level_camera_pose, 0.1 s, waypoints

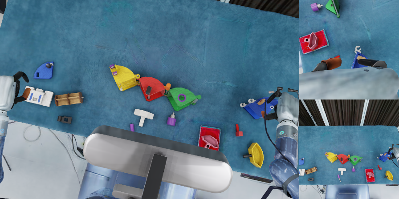R 399 914 144, -38 91 15, 48 6 87, 33, tips 2 100 113, -8 128 135, -13 79 74, -29 85 66, -47 88 59. L -407 879 214, 48 80 36, -2 -40 92, 18, tips -3 103 109, 14 123 133, 23 76 92, 36 81 76, 55 87 71. Camera 1103, 0 98 18, 100 0 0
R600729286462591515548506587033t500500500i500500500m500500500r500500500l500500500 L398720304548580536498460592018t500500500i500500500m500500500r500500500l500500500

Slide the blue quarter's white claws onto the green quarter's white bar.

R603728289465589531566499575041t500500499 L398720303547580536498461592024t500500499i500499500
